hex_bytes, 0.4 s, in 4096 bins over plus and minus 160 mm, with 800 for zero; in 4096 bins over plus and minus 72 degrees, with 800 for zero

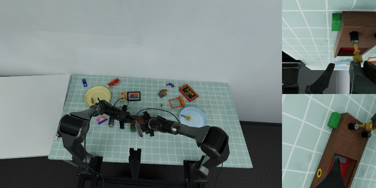R 40 931 370, -35 86 38, -30 -48 82, 58. L -28 931 387, 71 71 -5, 8 -1 100, 12. Camera 1025, 2 85 53, 100 -3 0

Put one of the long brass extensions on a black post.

8008008008008008006847FB7ED8068087E57F6FFF
